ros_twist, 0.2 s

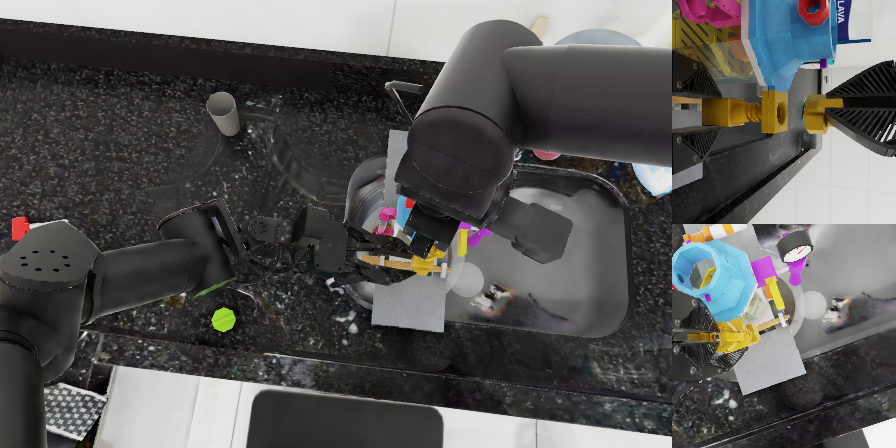R 363 -50 210, -1 -2 -100, -94 34 0, 6. L 360 -45 87, -1 -97 -25, -100 1 0, 25. Camera 160 48 884, 31 4 -95, 12 -99 0

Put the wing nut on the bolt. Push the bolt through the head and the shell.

right_twist: {linear: {x: -0.001, y: 0.001, z: 0.000}, angular: {x: 0.00, y: 0.00, z: 0.00}}
right_gripper: {position: 0.000}
left_twist: {linear: {x: 0.001, y: 0.006, z: 0.009}, angular: {x: 0.10, y: 0.01, z: -0.04}}
left_gripper: {position: 0.009}
